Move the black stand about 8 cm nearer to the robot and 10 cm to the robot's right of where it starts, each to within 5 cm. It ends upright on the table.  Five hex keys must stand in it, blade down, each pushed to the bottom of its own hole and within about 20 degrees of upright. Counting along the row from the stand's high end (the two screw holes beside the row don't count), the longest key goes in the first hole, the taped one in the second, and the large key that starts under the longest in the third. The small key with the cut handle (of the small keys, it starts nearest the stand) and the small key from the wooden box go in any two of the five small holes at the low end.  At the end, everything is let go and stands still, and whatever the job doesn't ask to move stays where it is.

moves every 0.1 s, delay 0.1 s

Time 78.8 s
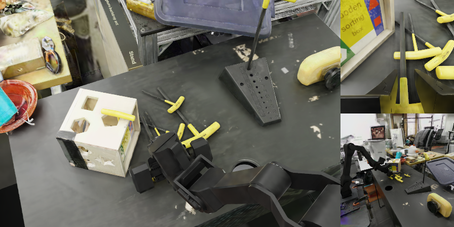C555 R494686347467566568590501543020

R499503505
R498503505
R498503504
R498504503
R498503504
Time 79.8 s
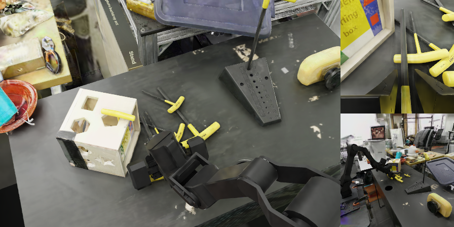C555 R493689350468566568591501542020

R498503503
R499503504
R499503503
R499502502
hold
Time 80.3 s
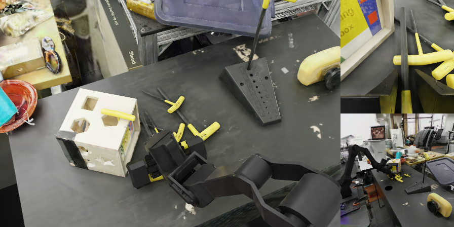C555 R492691352468566568591501542020

hold
hold
hold
R500499500501500500480
R500499500501501500480
R501501500500500500492
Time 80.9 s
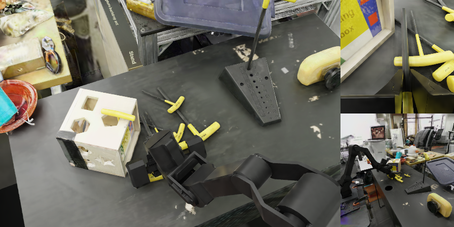C555 R492691352468566568591501542008

R500500500500500501494
R500500500500500500494
R500500500500500500494
hold
hold
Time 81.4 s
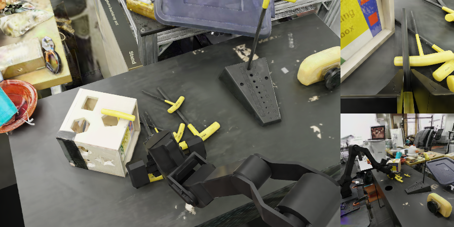C555 R492691352468566568591501542007

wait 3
R504488503501500498494
R506475505501499497494
R512469510504495492494
R517468515506492487494
R520473517507490484494
R519474517507489484494
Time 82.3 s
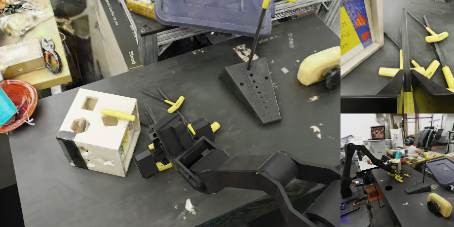C555 R498680356471566569586486549007

R520477518506489483494
R521476519506490483494
R523477519506491483494
R523476519506490484494
R522477520505490484494
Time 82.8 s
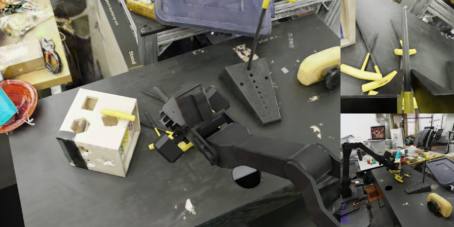C555 R509669365478567571568458560007

R522477520505490483494
R521478519505490483494
R521479518505490483494
R520479517505490483494
R519480516504489483494
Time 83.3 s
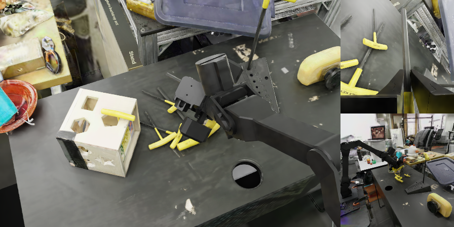C555 R520659375484567573541438566007

R518481516503489483494
R518481516503489483494
R516483514503489483494
R515484513503489483494
R515486513503489483494
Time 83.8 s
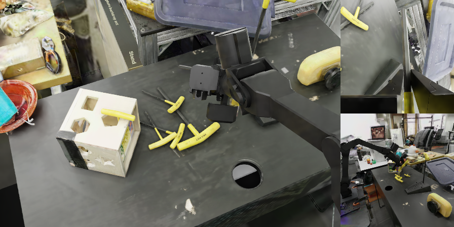C555 R529651382489567573508427568007

R515486513503488483494
R512488511502489485494
R510490509502490487494
R507491507502492490494
R508493507501492488494
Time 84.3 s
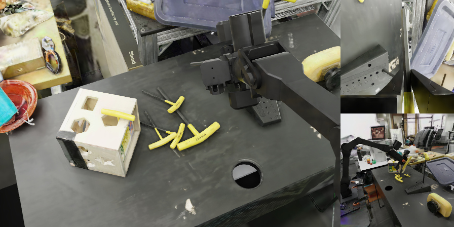C555 R535646388492567574476427564007

R509492509501491487494
R507494507501492490494
R507495507502491489494
R509495508502490486494
R506495506501493490494
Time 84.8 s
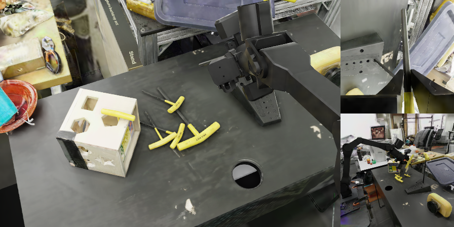C555 R539643391494567574453433557007

R506496506501493490494
R508497508501490487494
R511498509501487483494
R511499509501488483494
R510500509501488484494
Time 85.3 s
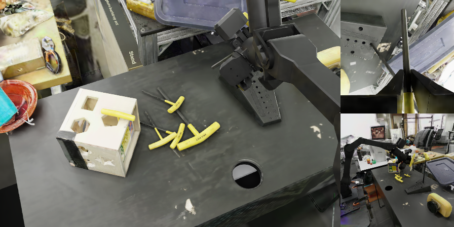C555 R544643395497567574429446546007

R510501509501488484494
R510502509500487484494
R510503509500488483494
R509505508500488484494
R508504507501489486494
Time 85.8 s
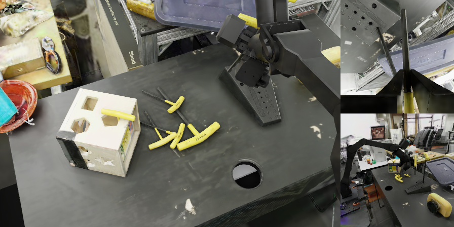C555 R549645400499568573409469528007

R505502505501492490494
R504502505500493491494
R505504505500492490494
R505503505500492489494
R505504504500494492494
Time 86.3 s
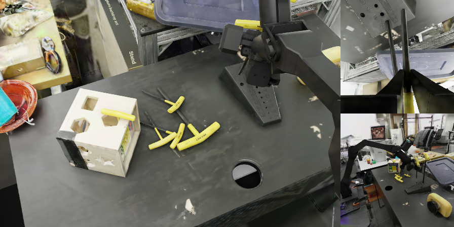C555 R552647402501568573402487513007

R503503504500495494494
R502503503500496495494
R502503503501497496494
R502501503501497497494
R502502502500497496494
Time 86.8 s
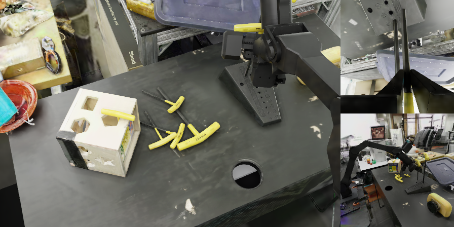C555 R553650404501568573400496506007

R502501502500497496494
R502501503
R501501503
R502501503
R501500503
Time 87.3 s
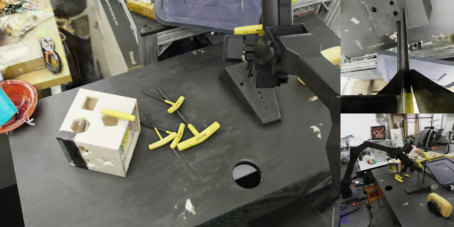C555 R555651404502569573400500503007

R501501503
R501502503
R502501504
R501501503
R501499502
